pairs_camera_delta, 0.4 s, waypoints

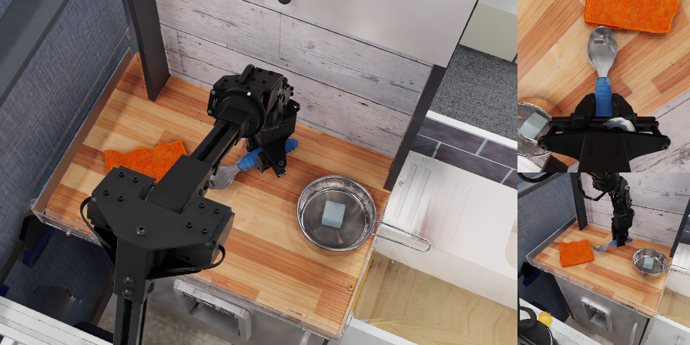R 4 -25 905, -2 41 91, -44 -82 36, 21. Camera 857, 0 -40 -92

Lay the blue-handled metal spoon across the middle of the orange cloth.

position x=+1 y=-7 z=-9 rotation rx=+1.8 ry=+0.5 rz=-0.5 grip=-21
